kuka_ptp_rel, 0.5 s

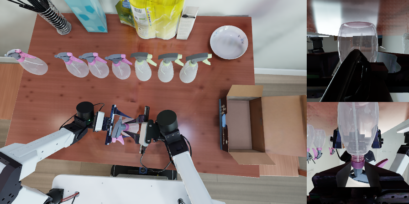R joints 21 102 50 17 -58 -33, 312 -12 139, 6 96 -28, -100 6 -2, 29. L joints -24 120 53 30 68 37, 315 0 62, -8 -97 -23, 100 -8 2, 76. Camera 310 -146 713, 18 7 -98, 6 -100 -6

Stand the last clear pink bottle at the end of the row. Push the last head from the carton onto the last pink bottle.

R: PTP_REL {A1 -1.22, A2 13.18, A3 -8.10, A4 50.01, A5 -5.38, A6 25.31}
R: GRIP(0.0)
L: PTP_REL {A1 0.07, A2 -0.07, A3 0.08, A4 -0.52, A5 0.04, A6 0.26}
L: GRIP(35.2)
